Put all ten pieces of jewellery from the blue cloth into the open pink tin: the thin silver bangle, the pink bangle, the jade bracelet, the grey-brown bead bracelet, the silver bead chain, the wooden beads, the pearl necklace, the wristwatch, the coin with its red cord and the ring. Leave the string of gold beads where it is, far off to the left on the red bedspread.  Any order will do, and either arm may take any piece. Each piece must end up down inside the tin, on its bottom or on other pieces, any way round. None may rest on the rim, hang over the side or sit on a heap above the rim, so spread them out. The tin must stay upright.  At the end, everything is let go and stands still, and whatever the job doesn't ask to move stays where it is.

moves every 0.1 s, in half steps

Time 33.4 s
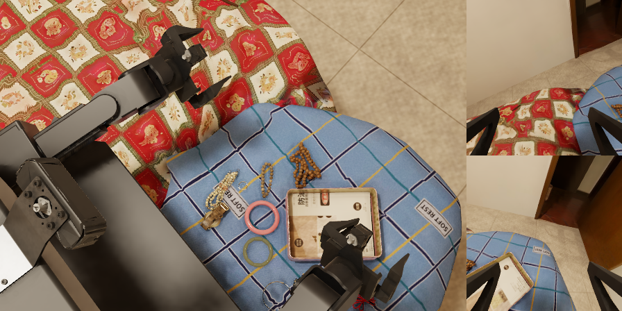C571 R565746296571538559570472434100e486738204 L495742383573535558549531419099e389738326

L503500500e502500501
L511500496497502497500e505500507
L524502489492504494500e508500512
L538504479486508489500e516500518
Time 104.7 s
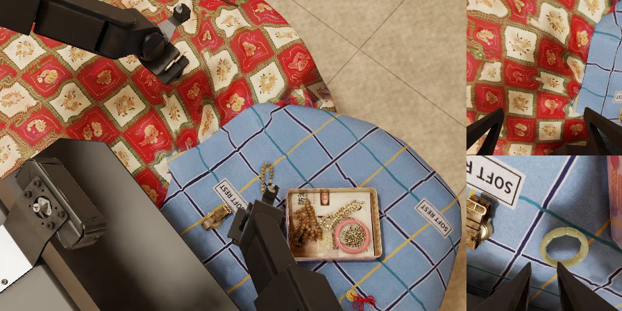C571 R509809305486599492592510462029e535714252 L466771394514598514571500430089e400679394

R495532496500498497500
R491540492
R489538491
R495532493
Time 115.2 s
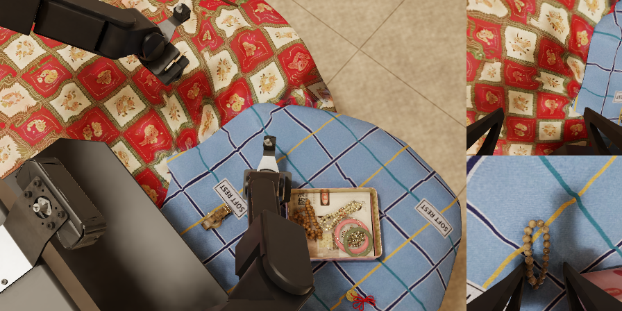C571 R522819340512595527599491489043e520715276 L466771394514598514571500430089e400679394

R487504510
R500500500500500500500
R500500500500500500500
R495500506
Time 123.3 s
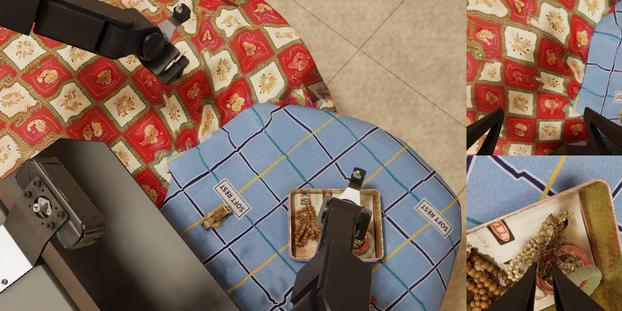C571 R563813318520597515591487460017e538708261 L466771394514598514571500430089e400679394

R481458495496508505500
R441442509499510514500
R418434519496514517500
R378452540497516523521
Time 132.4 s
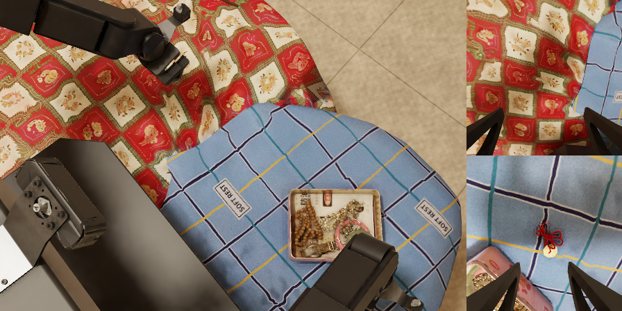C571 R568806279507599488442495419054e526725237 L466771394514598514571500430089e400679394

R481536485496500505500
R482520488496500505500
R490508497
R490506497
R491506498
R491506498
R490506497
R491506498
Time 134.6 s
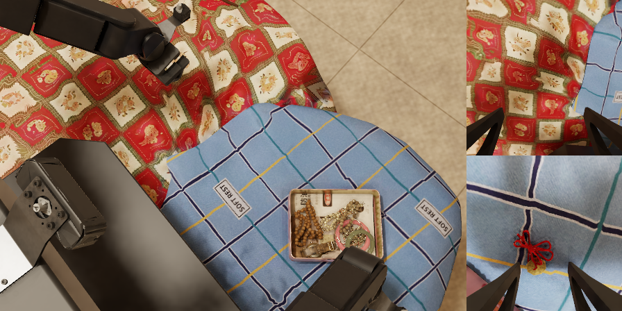C571 R564816275506599487443492418054e524727237 L466771394514598514571500430089e400679394

R512512507
R521500512
R518500509
R514500508
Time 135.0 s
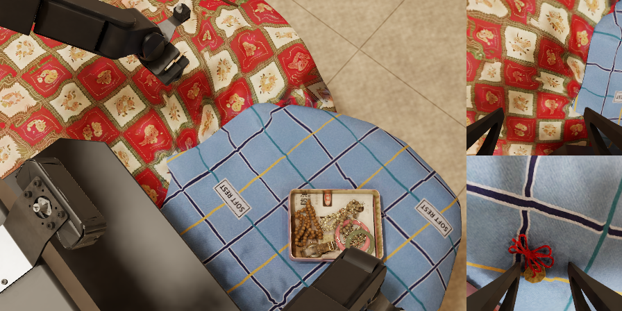C571 R564818275505599486442491419053e525726240 L466771394514598514571500430089e400679394

R512502504
R510502503
R510498503
R510498503
R507498503
R507498503503500497496
R509498502
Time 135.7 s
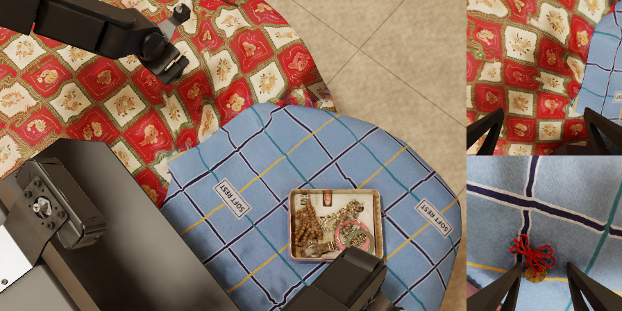C571 R565819275506599486442492419050e525726240 L466771394514598514571500430089e400679394

R507498501
R504498498
R504498498
hold
R503498500500502500460
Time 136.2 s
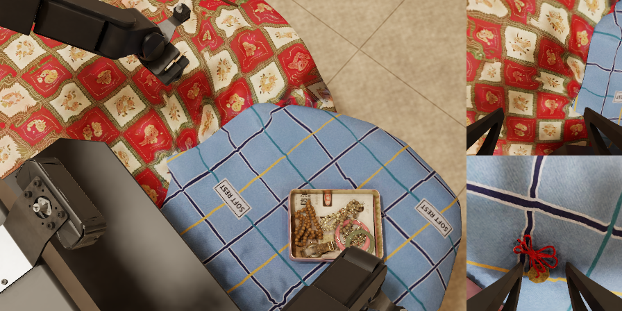C571 R565818275506599487442493419041e525726240 L466771394514598514571500430089e400679394

R502500501500500500460
R502500501502500501467
R503500500500500500475
R503498500500500500475
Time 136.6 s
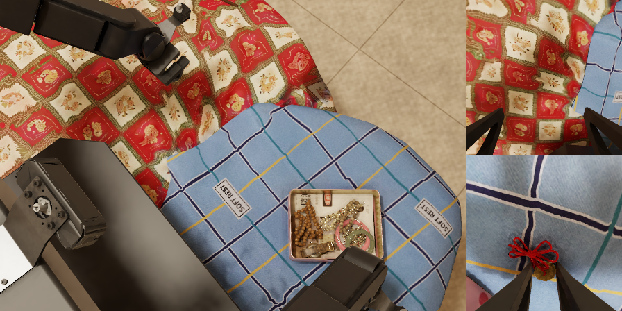C571 R565818276506599487442493419026e525726240 L466771394514598514571500430089e400679394

R502498501500500500475
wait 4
R501492498
R504482495
R507472501
R504472495
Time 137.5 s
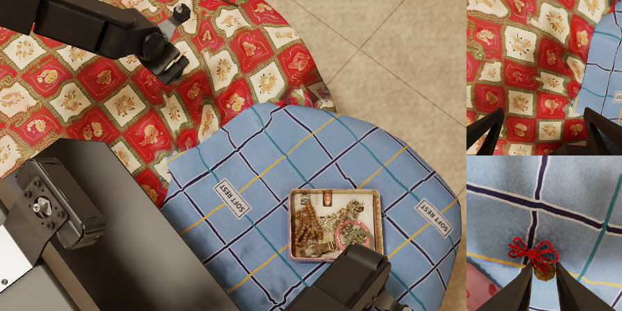C571 R566814276506599487442493419026e525726239 L466771394514598514571500430089e400679394

R499486494
R500496497
R498502493
R498502493
R496504492
R496504492
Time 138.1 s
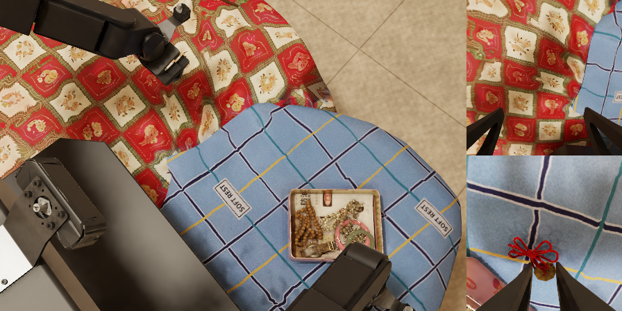C571 R566813276506599488442494419026e525726238 L466771394514598514571500430089e400679394

R496504492
R499502494
hold
hold
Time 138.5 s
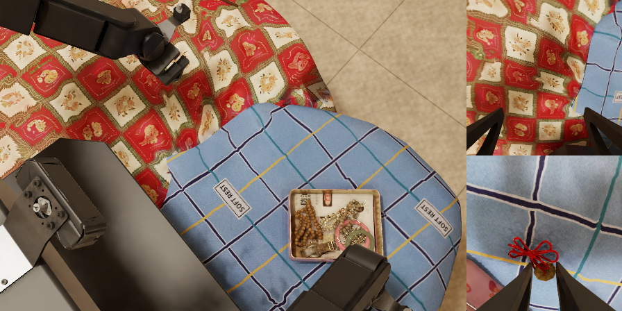C571 R566813276506599487442493419026e525726237 L466771394514598514571500430089e400679394

hold
R496480515500490500490
R493458531503480500490
R491446569505458497490
R489444594505442494490
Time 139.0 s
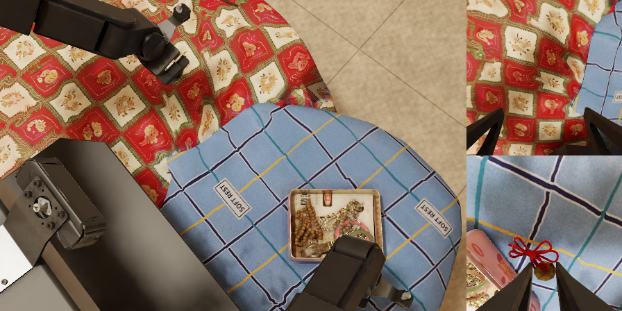C571 R563808280505599489453493412026e526725236 L466771394514598514571500430089e400679394

R479466619505428494490
R487476644509422492490
R488490639506424492490
R479506629504428495490
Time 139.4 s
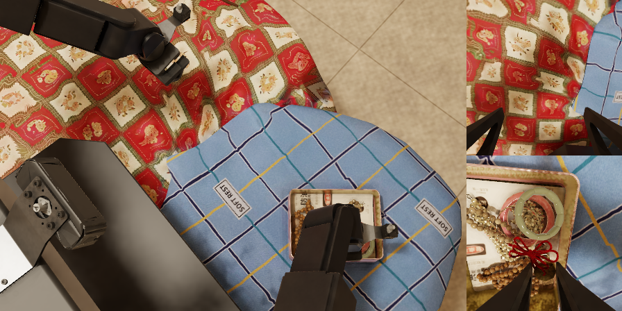C571 R556806307510599500511499401026e532719248 L466771394514598514571500430089e400679394

R479514603500440497490
R492514581498454496490
R508512547499474494490
R514512524499490494490
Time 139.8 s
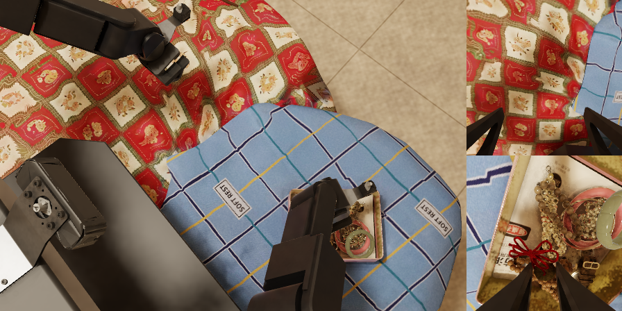C571 R551811320509599505540501408026e529715262 L466771394514598514571500430089e400679394

R516512513
R517508508
R512500517
R511496522
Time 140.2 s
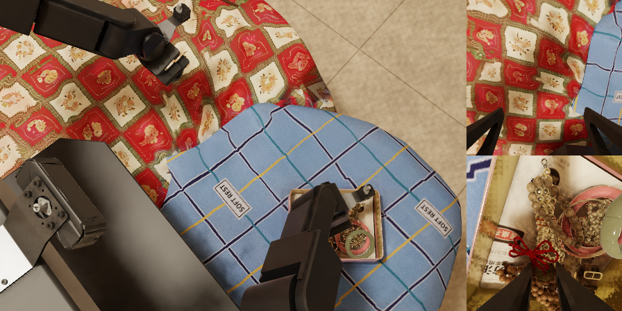C571 R552815319510599504540499409026e527716265 L466771394514598514571500430089e400679394

R512492520
R512490517
R511488519
R509488520
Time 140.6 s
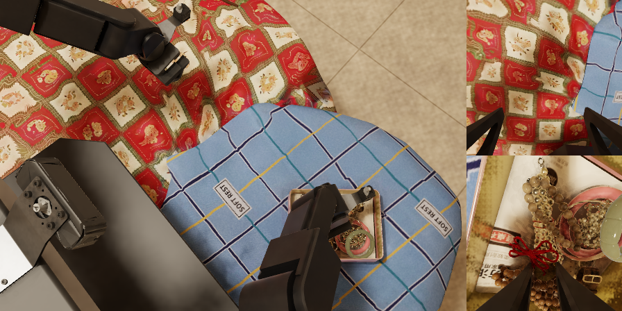C571 R552816318510599503540499408026e527715266 L466771394514598514571500430089e400679394

R508486525
R508484525
R510482523
R510482523
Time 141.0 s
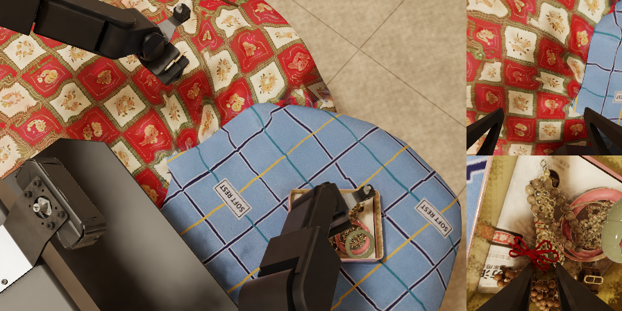C571 R553815319510599503540499408026e527715267 L466771394514598514571500430089e400679394

R508486519501500498514
R501494511500500500511
R499498504500500500510
R501502496
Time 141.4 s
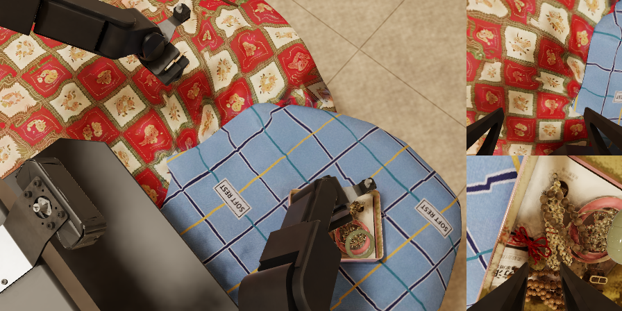C571 R553814322511599504540499409035e527714269 L466771394514598514571500430089e400679394

R502502494
R501502496
R500502497
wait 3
R502482488
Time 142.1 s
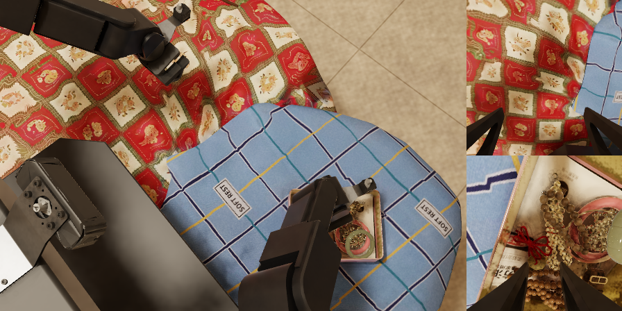C571 R553813322511599504540499408035e528714267 L466771394514598514571500430089e400679394

R503462480
R505426481
R489406481
R479392504506492499540
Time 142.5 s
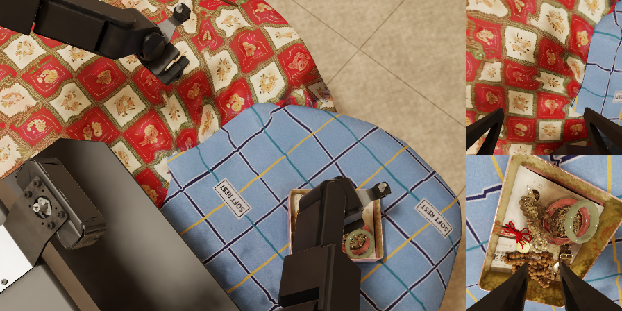C571 R555798316511599501536497407042e536712255 L466771394514598514571500430089e400679394

R478386518507490501540
R490404522506490499540
R508418522507492495522
R509458508504496495510
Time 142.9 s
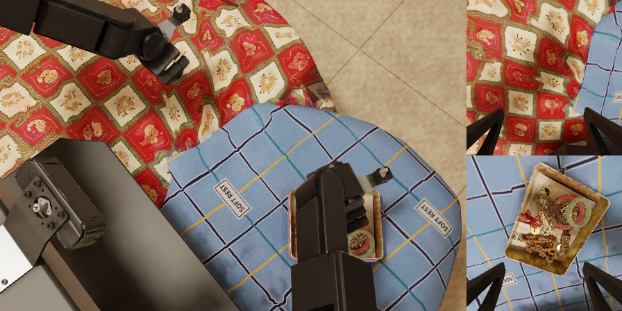C571 R552783319510599504539500408088e542708251 L466771394514598514571500430089e400679394

R504488498
R504498495
R503500497
R503500497
R504500495
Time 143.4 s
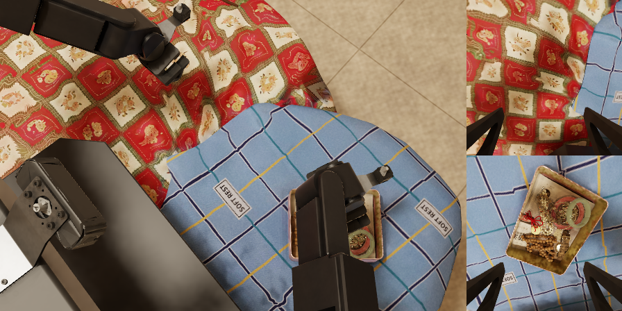C571 R553782319510599505540500408090e542707250 L466771394514598514571500430089e400679394

R503500497
hold
hold
hold
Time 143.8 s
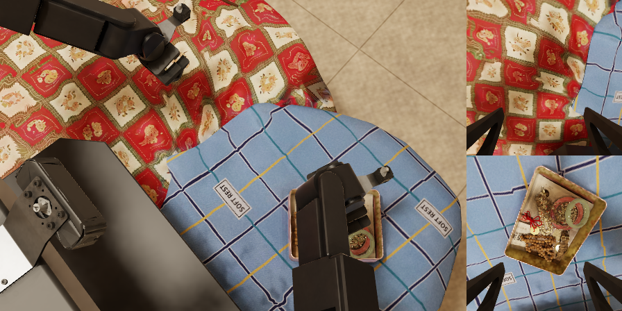C571 R553782318511599504540500409090e543707250 L466771394514598514571500430089e400679394

hold
hold
hold
hold
